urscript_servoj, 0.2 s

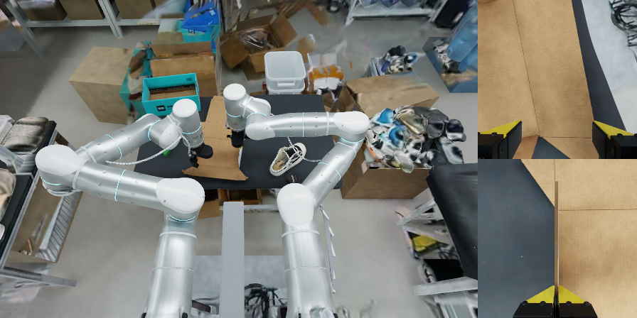R joints -13 44 3 125 -87 7 0, 705 1 92, -1 -4 -100, 13 99 -4, 2. L joints 109 85 9 124 81 20 -18, 592 221 113, 0 1 -100, -94 33 0, 68. Camera -117 -18 1266, 53 2 -85, 0 -100 -2
servoj([-0.2246, 0.7759, 0.0492, 2.1830, -1.5271, 0.1293, -0.0023]) # right
rq_move(248) # right
servoj([1.9036, 1.4786, 0.1536, 2.1686, 1.4090, 0.3517, -0.3210]) # left
rq_move(53) # left

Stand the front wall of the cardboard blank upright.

rq_move(255) # right
servoj([1.9074, 1.4854, 0.1583, 2.1842, 1.4074, 0.3519, -0.3619]) # left
rq_move(52) # left
